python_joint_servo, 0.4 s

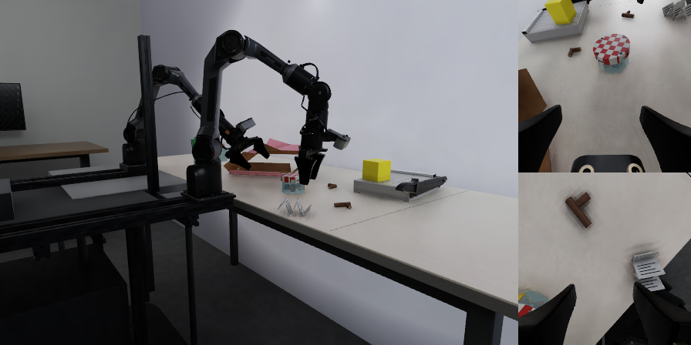R joints -41 100 -60 -1 59 16, 196 -496 84, -5 6 -100, -86 -51 2, 70. L joints -58 118 -69 30 -8 -5, 257 -176 87, 33 -71 -62, -94 -20 -27, 96. Camera -471 -1174 271, 58 79 -18, 80 -60 -1
right.servo_j([-0.724, 1.746, -1.039, -0.009, 1.038, 0.274])
right.gripper.move(0.070)
left.servo_j([-1.019, 2.065, -1.199, 0.516, -0.148, -0.095])
left.gripper.move(0.096)

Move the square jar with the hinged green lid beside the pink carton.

right.servo_j([-0.872, 1.791, -1.115, -0.028, 1.068, -0.011])
left.servo_j([-0.994, 1.895, -1.060, 0.546, 0.037, 0.001])
left.gripper.move(0.095)
